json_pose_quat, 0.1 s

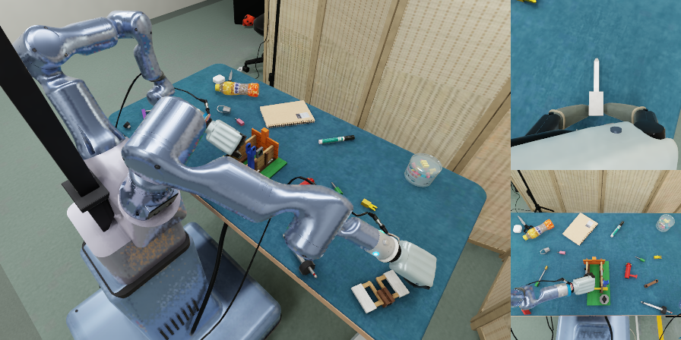R 403 -574 39, 47 18 -87, 35 -94 0, 14, tips -6 77 132, -4 116 138, -12 86 85, -30 85 81, -49 91 78. L 363 39 72, 50 2 -87, 1 -100 -1, 7, tips -8 78 132, -6 112 138, 5 86 86, 23 87 81, 41 93 79. Camera -130 -521 780, 49 47 -73, 68 -73 0
{"right": {"position": [0.403, -0.574, 0.039], "rotation": [0.047, -0.951, -0.170, -0.254], "gripper": 0.014, "thumb": [-0.006, 0.077, 0.132], "index": [-0.004, 0.116, 0.138], "middle": [-0.012, 0.086, 0.085], "ring": [-0.030, 0.085, 0.081], "little": [-0.049, 0.091, 0.078]}, "left": {"position": [0.363, 0.039, 0.072], "rotation": [0.008, -0.966, -0.003, -0.259], "gripper": 0.007, "thumb": [-0.008, 0.078, 0.132], "index": [-0.006, 0.112, 0.138], "middle": [0.005, 0.086, 0.086], "ring": [0.023, 0.087, 0.081], "little": [0.041, 0.093, 0.079]}}

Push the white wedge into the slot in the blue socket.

{"right": {"position": [0.403, -0.574, 0.040], "gripper": 0.000}, "left": {"position": [0.364, 0.032, 0.074], "rotation": [0.006, -0.966, -0.003, -0.260], "gripper": 0.000}}
